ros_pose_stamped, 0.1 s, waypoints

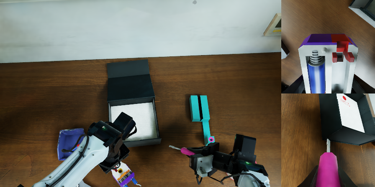R 258 -180 112, 43 73 -53, 81 -5 59, 21. L 235 96 116, -5 4 -100, 63 -78 -7, 44. Camera 60 -7 941, 47 0 -88, -3 -100 -1
right_pose: {position: {x: 0.2581, y: -0.1797, z: 0.1122}, orientation: {x: -0.544, y: -0.686, z: -0.479, w: 0.064}}
right_gripper: {position: 0.0208}
left_pose: {position: {x: 0.2354, y: 0.0959, z: 0.1164}, orientation: {x: -0.942, y: -0.334, z: 0.018, w: 0.028}}
left_gripper: {position: 0.0440}

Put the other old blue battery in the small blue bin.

right_pose: {position: {x: 0.2579, y: -0.1790, z: 0.1124}, orientation: {x: -0.545, y: -0.685, z: -0.480, w: 0.066}}
right_gripper: {position: 0.0072}
left_pose: {position: {x: 0.2398, y: 0.1015, z: 0.0794}, orientation: {x: -0.823, y: -0.568, z: 0.010, w: 0.006}}
left_gripper: {position: 0.0333}
